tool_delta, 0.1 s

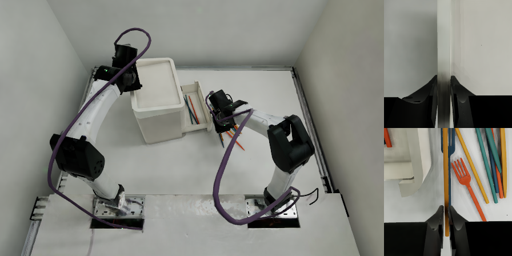R 130 888 501, -7 92 39, 98 -2 22, 4. L -239 688 591, -18 70 69, 97 0 25, 15. Camera 950, 0 87 50, 100 0 0

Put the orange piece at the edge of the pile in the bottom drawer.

R505502481502499498496 L496501505500497500485
